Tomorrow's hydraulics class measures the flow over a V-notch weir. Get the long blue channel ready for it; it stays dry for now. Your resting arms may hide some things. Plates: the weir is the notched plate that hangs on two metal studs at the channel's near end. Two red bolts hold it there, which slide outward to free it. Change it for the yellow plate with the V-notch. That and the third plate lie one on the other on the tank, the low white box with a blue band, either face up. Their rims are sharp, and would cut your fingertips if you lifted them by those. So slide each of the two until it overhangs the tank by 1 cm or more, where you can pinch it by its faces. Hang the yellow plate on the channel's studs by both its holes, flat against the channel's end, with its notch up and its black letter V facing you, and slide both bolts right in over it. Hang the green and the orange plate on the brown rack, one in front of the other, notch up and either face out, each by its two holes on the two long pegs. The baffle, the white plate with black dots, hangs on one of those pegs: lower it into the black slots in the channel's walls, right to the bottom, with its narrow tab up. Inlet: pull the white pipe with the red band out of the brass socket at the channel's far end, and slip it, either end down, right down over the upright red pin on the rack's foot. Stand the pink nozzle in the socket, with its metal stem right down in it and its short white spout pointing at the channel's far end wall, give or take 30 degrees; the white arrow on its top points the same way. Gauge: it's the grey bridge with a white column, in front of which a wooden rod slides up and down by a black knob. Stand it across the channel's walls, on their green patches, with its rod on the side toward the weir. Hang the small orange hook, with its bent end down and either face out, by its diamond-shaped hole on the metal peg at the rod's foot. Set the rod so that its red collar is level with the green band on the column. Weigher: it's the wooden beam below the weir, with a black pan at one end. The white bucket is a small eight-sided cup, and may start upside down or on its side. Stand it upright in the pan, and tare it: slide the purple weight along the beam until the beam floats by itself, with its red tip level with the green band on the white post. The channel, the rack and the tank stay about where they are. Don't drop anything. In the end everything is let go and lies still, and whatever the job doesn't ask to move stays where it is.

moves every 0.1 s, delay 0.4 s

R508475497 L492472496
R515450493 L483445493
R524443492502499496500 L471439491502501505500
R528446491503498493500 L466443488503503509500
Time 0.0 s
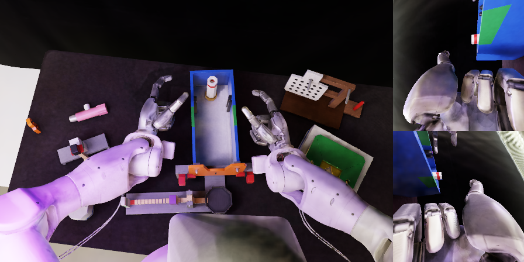C574 R536726330417488554467433434094e614689231 L490728342584494554458557571095e409681251

R539459489506495484500 L454459485506507519500
R547471487509492475500 L445473482508511528500
R549485487511491472500 L442485482508511532500
R546494488511490471500 L444491482509512532500
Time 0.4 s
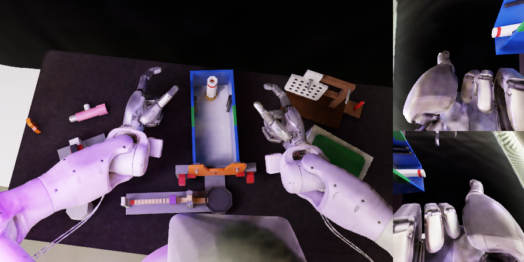C574 R544704327415491552465436432094e622679224 L480704338586498551457553573095e398668244

R545497488510490471500 L445494482509512532500
R545497488511491471500 L445494482509512532500
R545498488511491471500 L445494482509512531500
R544497488511490472500 L445494482509512531500
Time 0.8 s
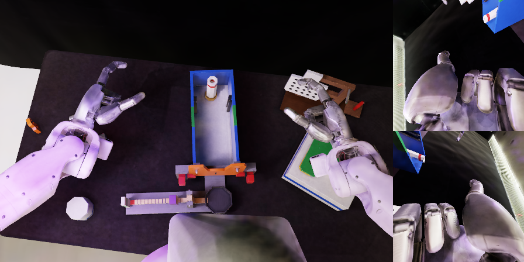C574 R563696320411521540455463419094e631666211 L457696331588531537456520587095e387653228

R544496488511490472500 L446494482509512532500
R544497488511490471500 L446493481509512532500
R544497488511490471500 L469496489505506518500
R544497488511490472500 L492499497501501504500
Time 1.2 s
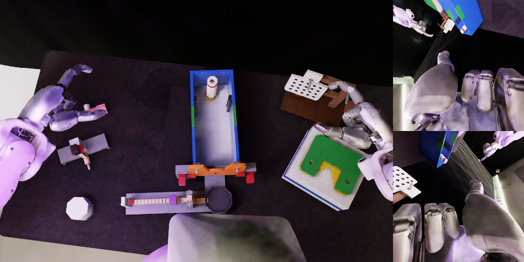C574 R581695314422553533459496409094e633662200 L434694324571564529472488595095e384648214

R525498493506495484500
R506499498501499496500
hold
hold
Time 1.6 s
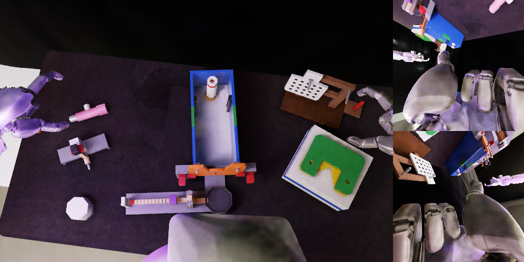C574 R600694308447578533478524406094e634660193 L421693320554579529487473595095e383646207

hold
R477508510501496495460
R455516520502491489460
R445518523502489488477
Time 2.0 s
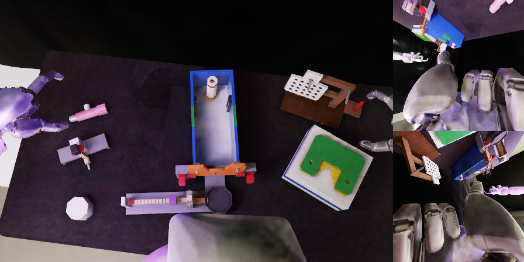C574 R601694308449580533479526406094e634660193 L421693320554579529487473595095e383646207

R446518523502490488500
R446519522502490487500
R445519522502489487500
R445518522502489488500
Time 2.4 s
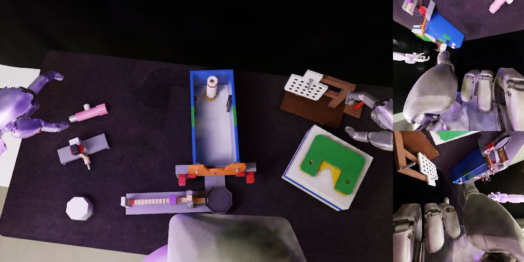C574 R587699315457585530493529405049e632661203 L421693320554579529487473596095e383646207

R445518523502489488500
R446518523502489487500
R445518522503490487500
R445518522503490488500
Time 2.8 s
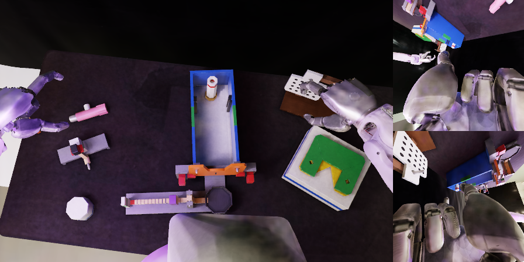C574 R564707326469592526513531406046e627663223 L421693320554579529487473596095e383646207

R445518522502489488500
R444518522502489487500
R444518522502489487500
R444517521502489487500
